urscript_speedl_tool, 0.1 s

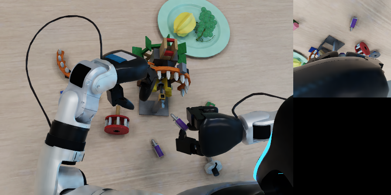R 200 584 205, -30 87 38, -77 1 -64, 14, tips -32 76 131, -33 95 124, -59 42 53. L 82 548 247, 39 79 -48, 77 1 64, 20, tips 24 70 118, 25 97 120, 54 44 49. Camera 728, 17 89 42, 98 -19 0

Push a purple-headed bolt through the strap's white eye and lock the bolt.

speedl(in_tool([-0.011, -0.003, -0.005, -0.01, -0.15, 0.52]), a=5) # right
rq_move(255) # right
set_thumb([0.000, 0.000, 0.000]) # right
set_index([0.000, 0.000, 0.000]) # right
set_middle([0.000, 0.000, 0.000]) # right
speedl(in_tool([0.085, -0.120, -0.071, 0.02, 0.01, -0.03]), a=5) # left
rq_move(185) # left
set_thumb([0.000, 0.000, 0.000]) # left
set_index([0.000, 0.000, 0.000]) # left
set_middle([0.000, 0.000, 0.000]) # left
